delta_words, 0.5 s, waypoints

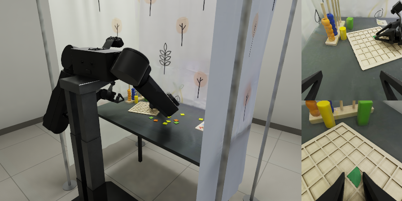R 9 569 1442, -35 56 75, 91 0 42, 30. L -232 476 1358, 57 45 68, 77 0 -64, 99. Camera 589, 0 34 94, 100 0 0

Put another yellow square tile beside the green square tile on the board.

R left 2 up 16 away 9 tipaway 6 tipleft 2 open 8 L right 0 tipaway 0 close 1
